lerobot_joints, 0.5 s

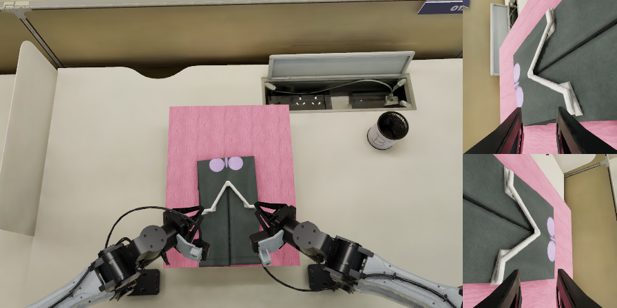R joints 62 41 26 -10 11 -64, 164 -68 189, 59 69 -42, 52 7 85, 30. L joints -58 36 23 -13 -6 66, 161 87 177, 57 -70 -44, -53 10 -84, 30. Camera 9 8 1126, 31 -1 -95, -3 -100 0
{"right_j1.pos": 62.3, "right_j2.pos": 41.4, "right_j3.pos": 26.2, "right_j4.pos": -10.0, "right_j5.pos": 11.2, "right_j6.pos": -64.1, "right_grip.pos": 31, "left_j1.pos": -58.1, "left_j2.pos": 36.4, "left_j3.pos": 23.3, "left_j4.pos": -13.2, "left_j5.pos": -6.3, "left_j6.pos": 66.2, "left_grip.pos": 30}

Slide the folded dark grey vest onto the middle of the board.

{"right_j1.pos": 67.8, "right_j2.pos": 39.7, "right_j3.pos": 30.8, "right_j4.pos": -25.1, "right_j5.pos": -7.8, "right_j6.pos": -26.6, "right_grip.pos": 40, "left_j1.pos": -21.2, "left_j2.pos": 73.8, "left_j3.pos": 58.3, "left_j4.pos": -35.1, "left_j5.pos": 43.7, "left_j6.pos": 62.1, "left_grip.pos": 0}
